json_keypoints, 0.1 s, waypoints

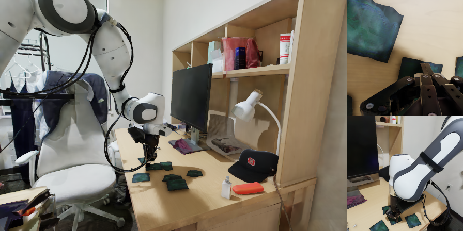R 547 141 19, -8 11 -99, 13 99 10, 0. Camera 191 -551 390, 58 80 -16, 81 -59 2
{"arm": {"points": [556.5, 127.6, 137.7, 545.7, 131.2, 17.8, 548.4, 151.3, 19.9]}}

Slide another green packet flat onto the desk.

{"arm": {"points": [543.8, 132.6, 129.8, 531.3, 134.7, 10.0, 534.3, 154.6, 11.8]}}
